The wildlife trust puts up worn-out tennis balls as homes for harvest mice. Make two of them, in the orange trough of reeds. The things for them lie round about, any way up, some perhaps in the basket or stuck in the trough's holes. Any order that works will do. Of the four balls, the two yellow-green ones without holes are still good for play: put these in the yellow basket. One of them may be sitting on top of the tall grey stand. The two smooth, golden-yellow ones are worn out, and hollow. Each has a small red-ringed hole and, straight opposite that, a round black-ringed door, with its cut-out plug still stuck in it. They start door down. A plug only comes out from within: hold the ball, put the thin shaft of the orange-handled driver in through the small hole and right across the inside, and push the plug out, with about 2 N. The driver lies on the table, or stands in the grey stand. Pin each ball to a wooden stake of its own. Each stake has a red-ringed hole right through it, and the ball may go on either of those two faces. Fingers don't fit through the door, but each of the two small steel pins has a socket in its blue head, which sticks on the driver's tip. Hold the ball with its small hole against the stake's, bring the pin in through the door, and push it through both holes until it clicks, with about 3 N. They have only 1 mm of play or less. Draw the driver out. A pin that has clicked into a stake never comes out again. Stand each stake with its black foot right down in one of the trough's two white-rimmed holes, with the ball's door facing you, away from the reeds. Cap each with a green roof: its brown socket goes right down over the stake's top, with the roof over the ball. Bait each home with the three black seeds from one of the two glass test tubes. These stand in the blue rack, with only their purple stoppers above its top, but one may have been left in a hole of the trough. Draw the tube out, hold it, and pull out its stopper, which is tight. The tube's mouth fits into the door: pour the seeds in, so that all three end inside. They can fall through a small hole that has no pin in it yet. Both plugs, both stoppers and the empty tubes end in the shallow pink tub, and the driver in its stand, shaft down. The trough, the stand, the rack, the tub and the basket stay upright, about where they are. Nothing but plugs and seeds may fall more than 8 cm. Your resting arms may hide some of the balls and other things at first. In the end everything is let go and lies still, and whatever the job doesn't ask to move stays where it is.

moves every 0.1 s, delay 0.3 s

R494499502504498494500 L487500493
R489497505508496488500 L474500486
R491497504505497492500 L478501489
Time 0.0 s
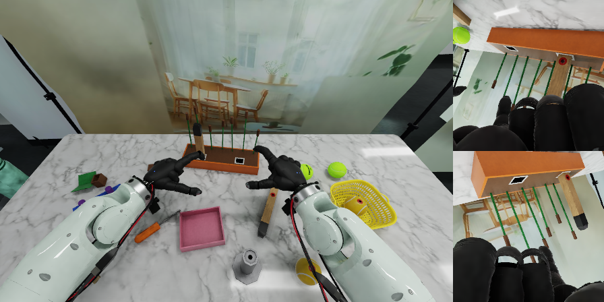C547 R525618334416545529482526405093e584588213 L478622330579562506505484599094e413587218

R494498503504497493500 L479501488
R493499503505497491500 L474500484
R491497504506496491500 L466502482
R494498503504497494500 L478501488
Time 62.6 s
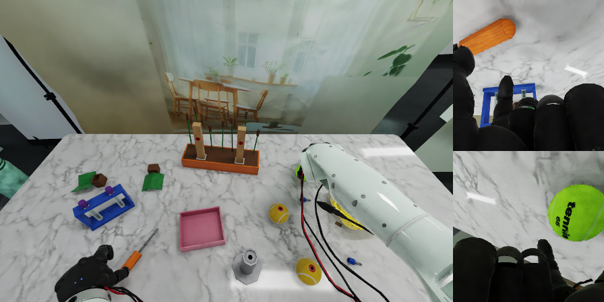C547 R581641352501600499450500413081e584572249 L432639275517593531412500547045e452579161

R500507498
R499507499
R499508499
R499509499
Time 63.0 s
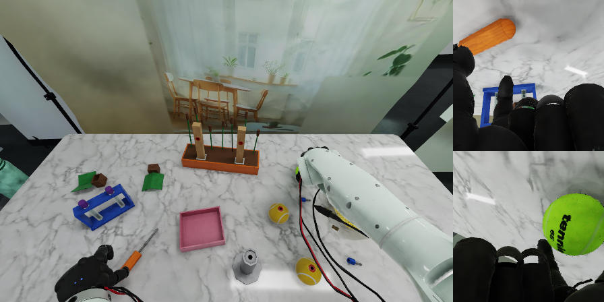C547 R581645352501600499450500413081e582573249 L432639275517593531412500547045e452579161

R499508499
R499505499500500501460
R499502499500500501460
R500501499500500501460
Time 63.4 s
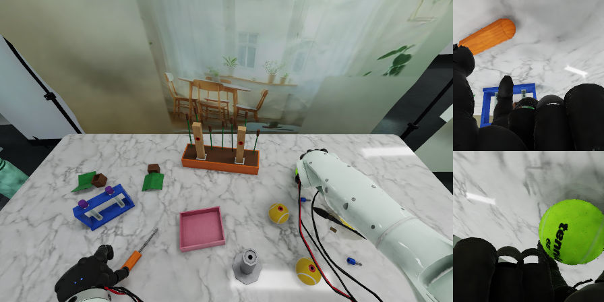C547 R581648352501600499450500413081e581574250 L432639275517593531412500547045e452579161

R500501500500500500460
R500501500500500500460
R500501499500500500460
hold
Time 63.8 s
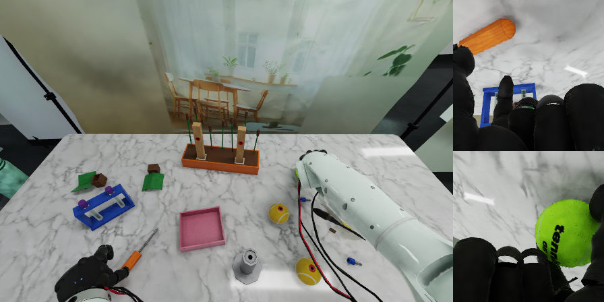C547 R581648352500600499450500413056e580574250 L432639275517593531412500547045e452579161

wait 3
R500487499
R500473499
R509462493504503504490
R517459484507506507490
R524470477507507507490
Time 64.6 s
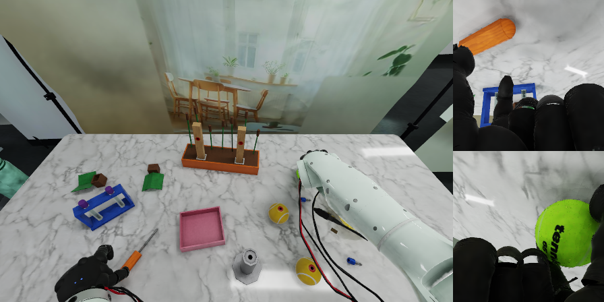C547 R581646351500600498450498413056e583574248 L432639275517593531412500547045e452579161

R521480476507506507490
R520485477506506506490
R521486477505506506490
R522487475505506507490
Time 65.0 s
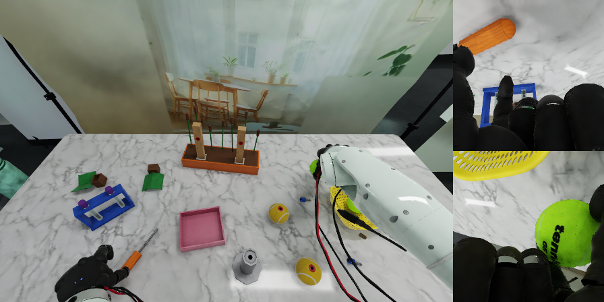C547 R588633344491599507443500418056e595572238 L432639275517593531412500547045e452579161

R523489475506506506490
R524495475506506506490
R523501475505506506490
R522502477504506505490
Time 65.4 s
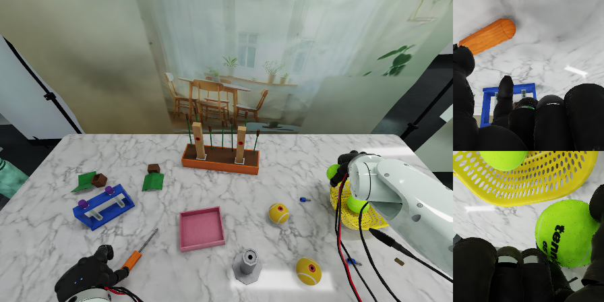C547 R596628334482597515436500423056e605570225 L432639275517593531412500547045e452579161

R512501486502503503490
R506507494
R503512498
R503514497
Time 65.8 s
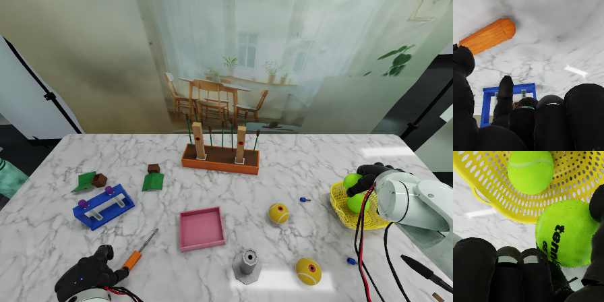C547 R604628325476594523430499429056e609568214 L432639275517593531412500547045e452579161

R502512497
R501507499
R500506500
R500506501
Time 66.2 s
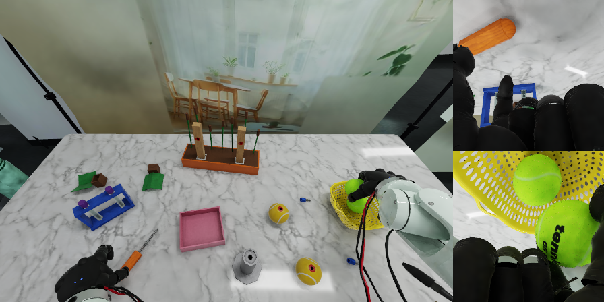C547 R606632323476594524430500429056e609569212 L432639275517593531412500547045e452579161

R499507501
R500506501
R500506502
R500503502
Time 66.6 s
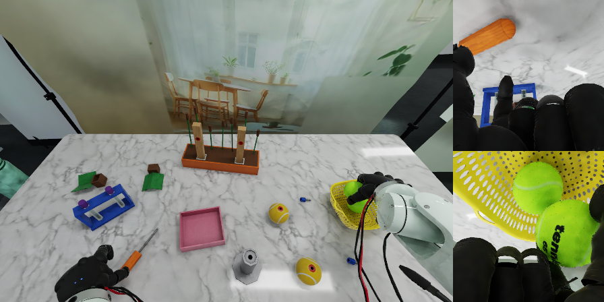C547 R606635322475594524430499429056e608570212 L432639275517593531412500547045e452579161

R499501501501500500524
R500499502501500500524
R500499501500500500518
hold
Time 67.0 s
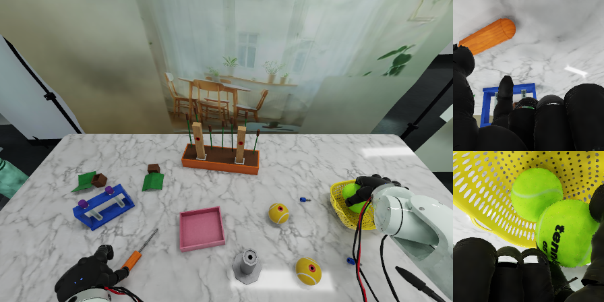C547 R606638322475594524430499429056e607571212 L432639275517593531412500547045e452579161

R500498502
hold
hold
hold
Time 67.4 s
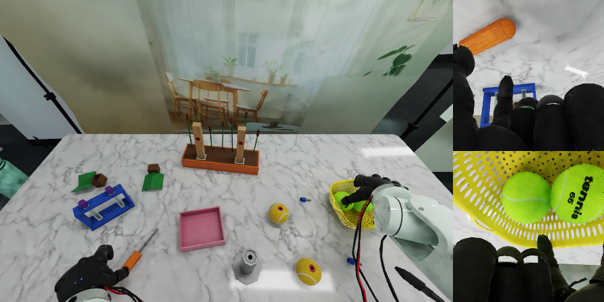C547 R606638323475594524430499429073e607571212 L432639275517593531412500547045e452579161

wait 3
R500485500 L500496504500508502500
R500470500 L500492509501516503500
R500476502 L497494506501511502500
R492479498502500501500 L496494504501509503500
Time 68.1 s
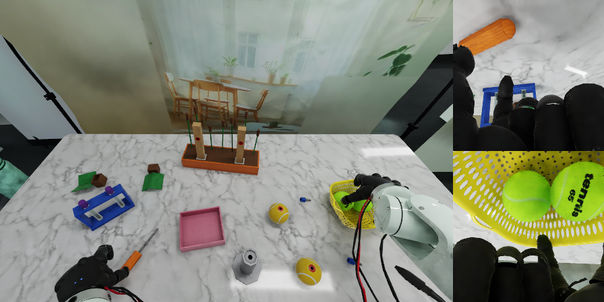C547 R606637323475594523430499429073e607571212 L432639275517594531413500549045e451579161

R483476494502501503500 L499493505501512503500
R482471496504500503500 L498493506501512503500
R475485493505500503500 L498493506501512503500
R468497490505501504500 L498493506501513503500
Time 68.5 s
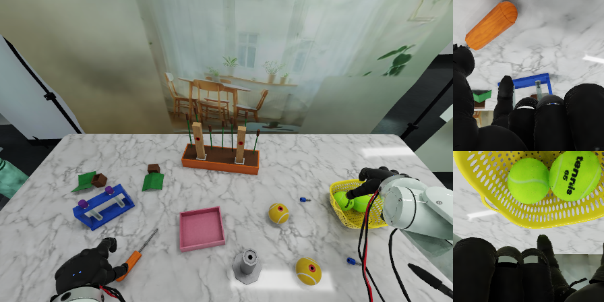C547 R604627322475593525429499430073e610568211 L432636278520594529423496564046e443578160

R462504488504501506500 L497493506501513503500
R476503492503500504500e486516489 L497495504501507502500
R477506492503500503507e482520487 L498495504501507502500
R472509491504502505507 L500494505501511502500
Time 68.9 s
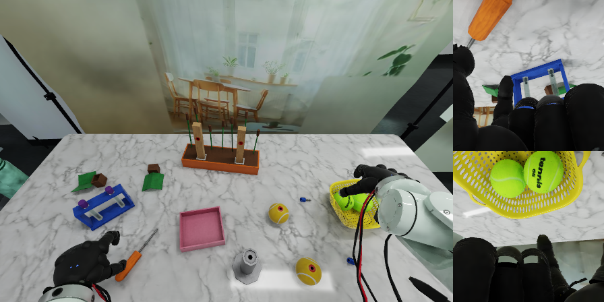C547 R594621319470590532428501431073e609568207 L432634280522594526437493577046e435577160

R464512489505502506500 L497492507501512503500
R477508492503501504500 L497495504501507502500
R476509491502500504505 L498495505501508502500
R472508491504501504505e471520483 L500494506501511502500
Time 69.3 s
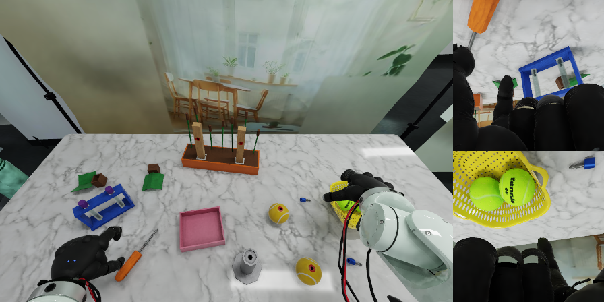C547 R583623317466586538427501432079e603576202 L432632282523594525448491585046e428576160

R464513488504501506500e462523478 L497493507502512503500
R476510491503501505500 L497496505501508502500
R479508492503501504500 L497497504500508502500
R472510492504501504500 L499495506501511503500
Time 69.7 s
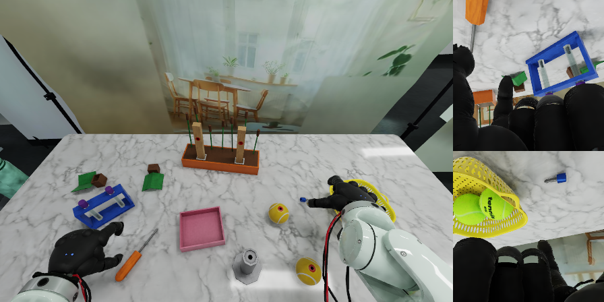C547 R572627313462582543426501433083e594582197 L432629284524594523461488591046e422575162

R464514489504501505500e462514481 L497493507502512504500
R477510492502501504500e468510484 L497496505501507502500
R480515493502502504500 L497496505500507502500
R478519497504502503500 L499494506501511502500
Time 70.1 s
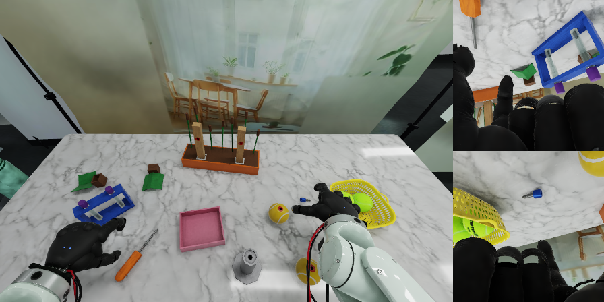C547 R562630311458577549425501434083e584587192 L432627286524595521475485596046e416574164

R470525494502500505500 L497493508502513503500
R483515496 L497493509501515504500
R495506498e488502496 L497491511501517504500
Re490501497 L496489512502519504500
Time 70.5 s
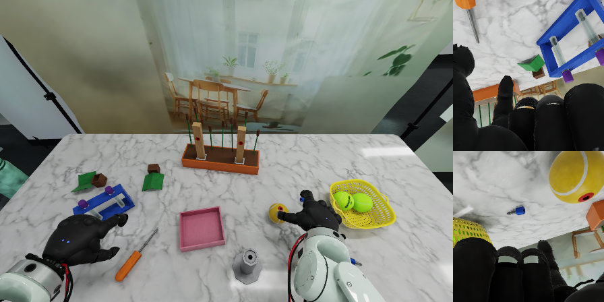C547 R552636309456572553424501435083e572590187 L432625289525595519489484598046e409572167

L496489512502519505500
R502501499 L496489513502518505500
L497489513502518504500
L497490512502519504500
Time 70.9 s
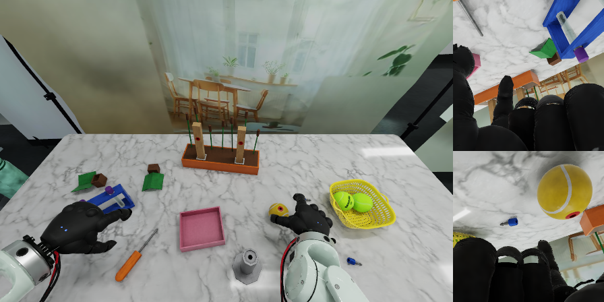C547 R549638308454571553424500435083e567591186 L432621292525596514516482597046e399569175

L498490512502519505500
Re493501498 L501492510502518505500
Re492501498 L504494508502518504500
L503501501502519504500
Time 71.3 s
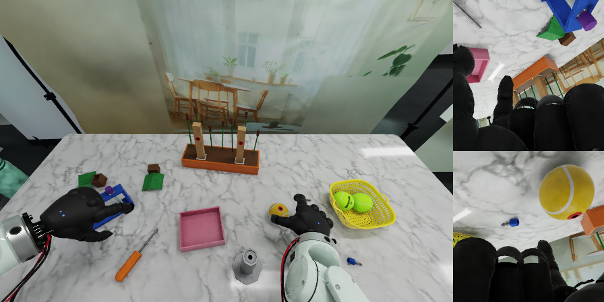C547 R549639308454571553424499435083e567591186 L432617296523597510543481588046e390565186

L501507495502519504500
L500511491501518504500e486480522
L500511491501518504500e487480523
L498511491501519505500
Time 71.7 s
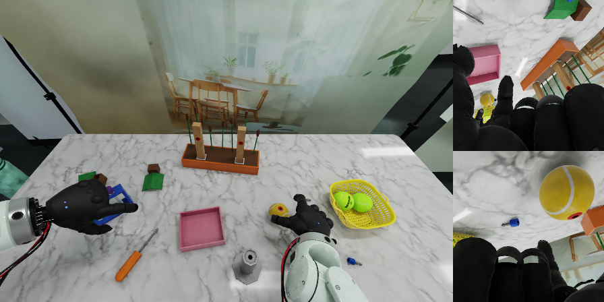C547 R549639308454571553424499435083e566591185 L434616297520598507567481572046e384561196

L499510492501519504500
L500509493502518504500
L500509493502518504500e498494520
L500509492502518504500e499495521
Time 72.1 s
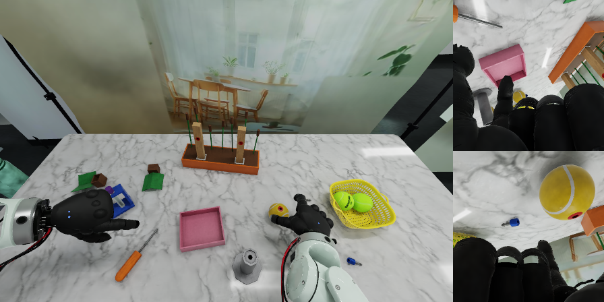C547 R549639308454571553424499435083e566591185 L435620293516599504586484549046e381555205

Re494501499 L499510493502518504500
Re493501498 L500510493501518503500
L501509494502518503500
L502509495502518503500
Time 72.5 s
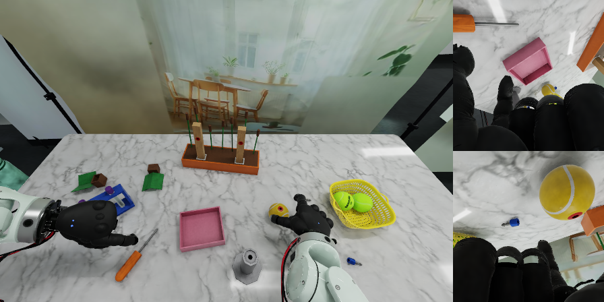C547 R549639308454571553424500435083e565591185 L435625288511599503597489523046e380554212

L502509494502519503500
L502510494502519503500e504497521
L502510495502518503500e503496521
L500506498501510503500
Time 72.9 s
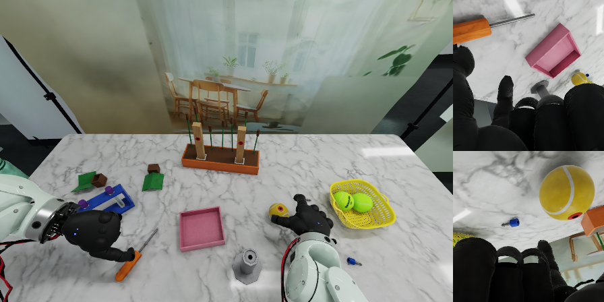C547 R549639308454571553424499435083e564591185 L436629284507600503600493495046e382556219

L501505500501505501500
L499507499501504501500
L500508498500504501500
L500507499500504501500e501495509
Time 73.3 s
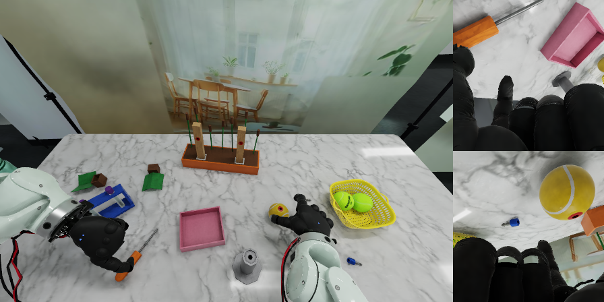C547 R549639308454571553424499435083e564591185 L436632282504600504597497475046e384555226

L500507499500504501500e500494510
L497507499501504502500
L498507500501503501500
L500504500
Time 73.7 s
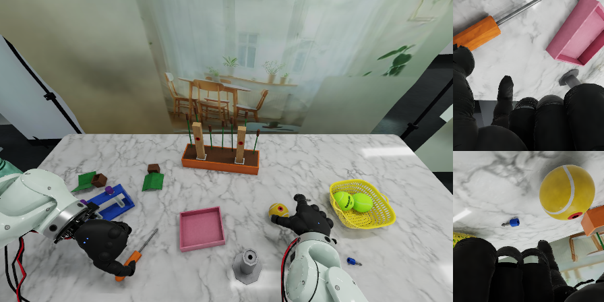C547 R549639308454571553424499435083e564591185 L437635281503600504595498469046e385556228

hold
hold
hold
R496510503 L500511500
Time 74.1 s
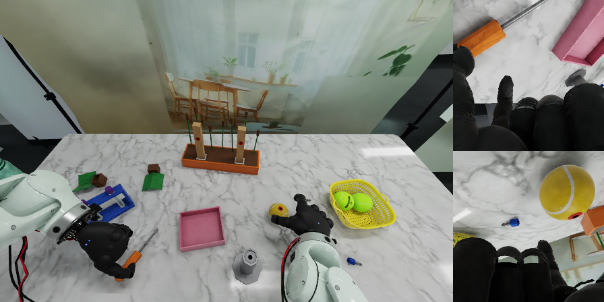C547 R549639308454571553424499435083e564591185 L436637281502600505594500466046e385556230

R494517506499501499500 L500519500
R494516505 L500517498
R495511505 L499515498
R496511505 L499514499e503499508
R496510504 L500513499e502497508
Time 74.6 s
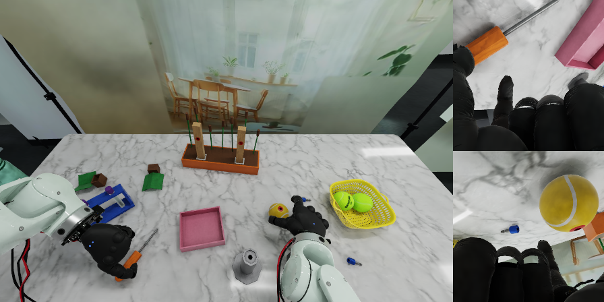C547 R548643309455572553423499436083e562592187 L436642281502600505594500465046e386557231

R496508504 L498509501
R497505503 L499505501
R497505503 L500505500
R497506503 L500507500
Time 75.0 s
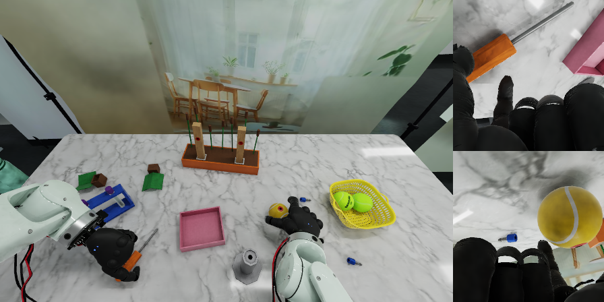C547 R547647311455572553423500436083e560593189 L436647281502600505594499466046e388558233

R497506503 L500508500
R497505503 L500508499e502497507
R498503502500500500460 L500505499500500500460e500496506
R499501501500500500460 L497502500500500501460
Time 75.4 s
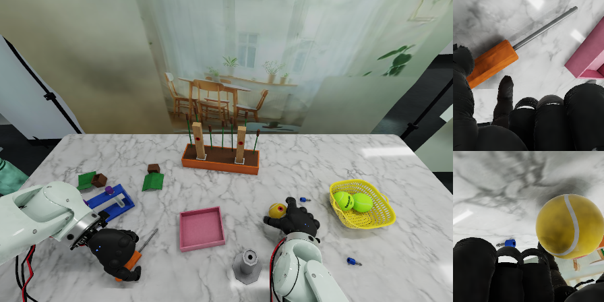C547 R546650312455572553423500436083e559593190 L436649281502600505594499466046e389558234

R499500501500500500460 L498500501500500500483
R499500500500500501460 L499500500500500500485
R499500500500500501460 L500500500500500500485
L500500500500500500485
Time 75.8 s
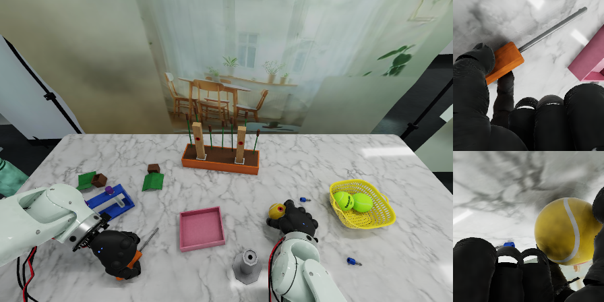C547 R546651312455572553423500436060e558593191 L436651281502600505594499466019e389558235

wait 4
R500486500 L500484500
R499472500 L500469499
R496463501502496498490 L501471499498497496490
R491463499502492497490 L503480496495494493490
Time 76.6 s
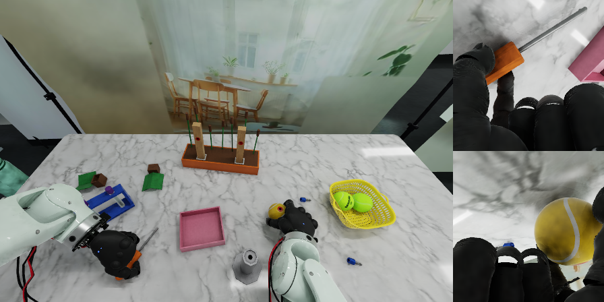C547 R545650312455572553423499436060e559593191 L436650281502600504594499466019e389557235

R491466498502492497490 L501487493493493494490
R487467497503491497490 L501489491493493493490
R483468496503490497490 L502490490493492493490e495492497
R482469496503490497490 L501491490493492493490e495492497
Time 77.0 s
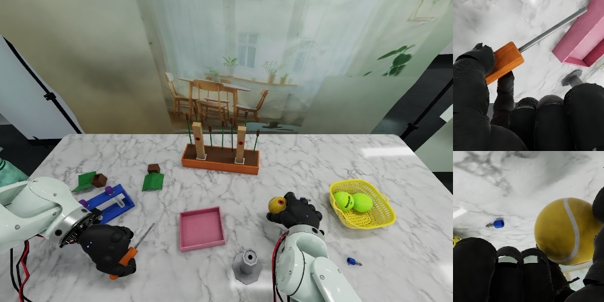C547 R543637312453573550428501431060e564592189 L437640280509600500595491471019e385553232

R478472495503490497490 L500492489493494494490
R474475494503490497490 L502492488493493493490
R473477494502490498490 L502494487493493493490
R470482494503490498490 L503494487492493493490
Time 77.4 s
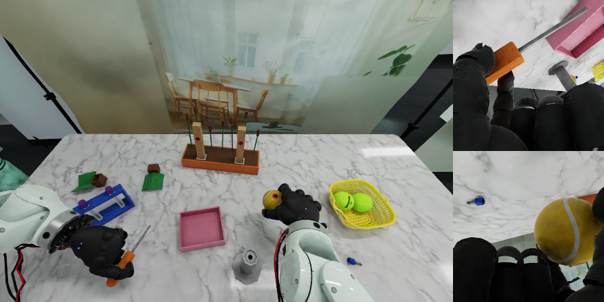C547 R536625310449573546438506422060e570591189 L439635276520597491596478483019e383551230

R467487493503490497490e498501503 L504494486492493492490
R466491492502490497490 L504495486493493493490
R466495493503491498490 L504495486493493493490
R465500492503490497490 L505494487493493492490
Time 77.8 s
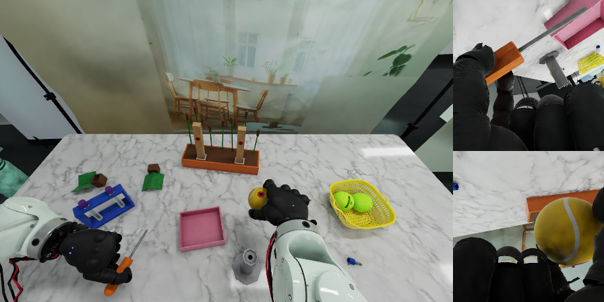C547 R525617307446574541450511414060e573591190 L441632271533593484594466496019e382551227

R465504491502490497490 L504494487493493492490
R467509492502490497490 L505493487493493493490
R468514493502490497490 L505492488492493493490e496495495
R470516493502491497490 L505492488493493493490e497495496
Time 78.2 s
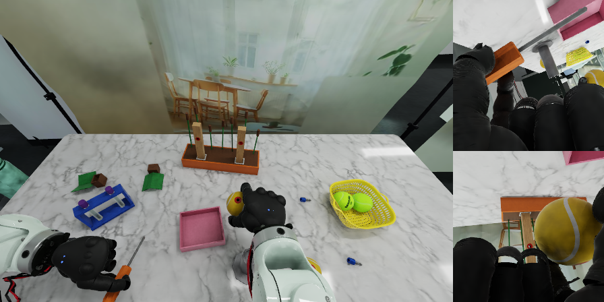C547 R511616303444575535463515408060e571591191 L443629266545587479589456510019e381551224

R473520494502491497490 L506492489493493493490
R476525494502490497490 L507491490492493492490
R478526495502491497490 L507491490493494492490
R480527495502491497490 L507490491493493493490
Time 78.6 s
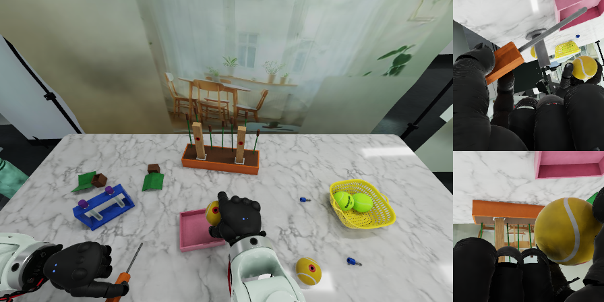C547 R498622300442576530476519405060e569592194 L445625263557579476582448525019e380549221

R480529495502490497490 L507489493492493493490
R482530496502490497490 L507490493492494493490
R490517498501495498490 L509487495491492491490
R498505500 L510483496490490489490
